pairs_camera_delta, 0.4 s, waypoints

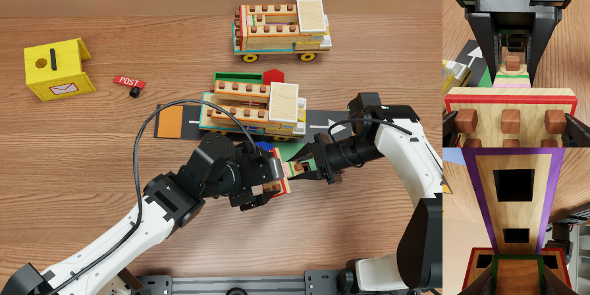R 149 48 786, -82 32 47, 23 94 -24, 31. L 96 52 749, 82 -6 57, 23 94 -23, 77. Camera 908, 1 -34 -94

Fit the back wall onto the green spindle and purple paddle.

R: position x=+0 y=-1 z=+0 rotation rx=+0.2 ry=-0.2 rz=+0.1 grip=-13 | L: position x=+0 y=-1 z=+0 rotation rx=+0.2 ry=+0.0 rz=+0.1 grip=-10
